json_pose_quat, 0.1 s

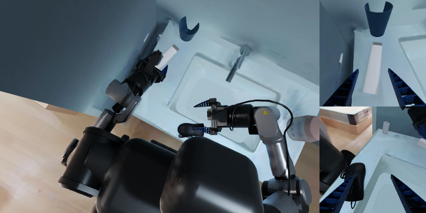R 249 -26 180, -33 73 -60, 91 42 0, 86. L 402 220 168, 80 -13 -59, -17 -99 0, 66. Camera 119 89 1173, 11 5 -99, 42 -91 0
{"right": {"position": [0.249, -0.026, 0.180], "rotation": [0.375, -0.483, -0.753, -0.243], "gripper": 0.086}, "left": {"position": [0.402, 0.220, 0.168], "rotation": [0.038, 0.889, -0.075, 0.451], "gripper": 0.066}}

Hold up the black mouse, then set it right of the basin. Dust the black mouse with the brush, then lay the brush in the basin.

{"right": {"position": [0.248, -0.026, 0.179], "rotation": [0.374, -0.482, -0.754, -0.244]}, "left": {"gripper": 0.065}}
